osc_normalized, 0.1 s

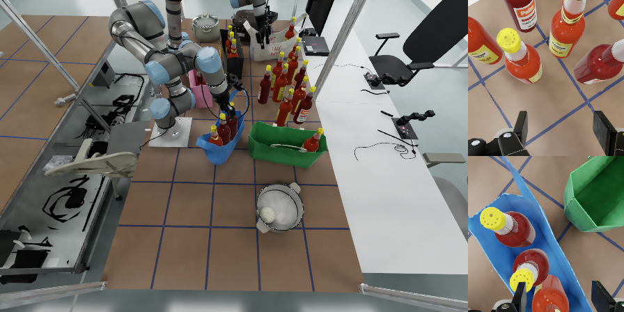R 388 -502 341, 18 13 -98, 60 -80 0, 66. L 612 97 333, 28 -19 -94, -55 -84 1, 65. Camera 425 -1127 1007, 0 50 -86, 100 2 1

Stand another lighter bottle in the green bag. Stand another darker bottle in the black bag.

[0.000, 0.000, 0.000, 0.000, 0.000, 0.000, -0.52, 0.001, -0.165, -0.024, -0.007, -0.008, 0.016, -0.51]
